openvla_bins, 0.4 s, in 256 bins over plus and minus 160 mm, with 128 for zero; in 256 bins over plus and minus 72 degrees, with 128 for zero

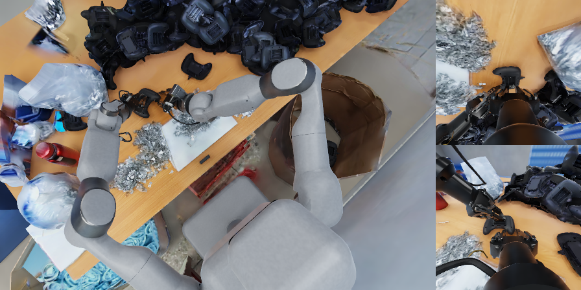R -252 -200 1225, -68 -23 70, 47 -87 18, 32. L -304 -199 1203, 19 -42 89, -86 -51 -6, 19. Camera 1906, 0 -20 -98

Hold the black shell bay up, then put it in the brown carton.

127 127 127 128 128 128 63 126 128 133 128 128 128 45
